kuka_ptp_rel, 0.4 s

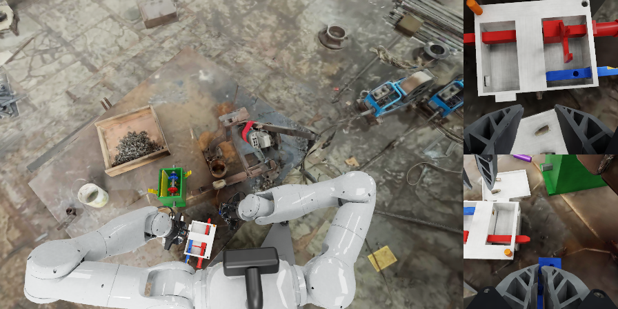R joints -3 -54 -24 -129 91 35 -23, 262 66 136, 13 52 -84, 97 -24 0, 5. L joints 117 24 -74 -131 -18 8 -35, 189 250 84, -8 -25 -96, -94 33 -1, 32. Camera 51 39 1213, 41 -2 -91, -5 -100 -1

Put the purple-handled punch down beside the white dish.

R: GRIP(0.0)
L: PTP_REL {A1 10.46, A2 4.96, A3 -7.27, A4 10.16, A5 22.17, A6 -20.66, A7 0.97}
L: GRIP(33.5)
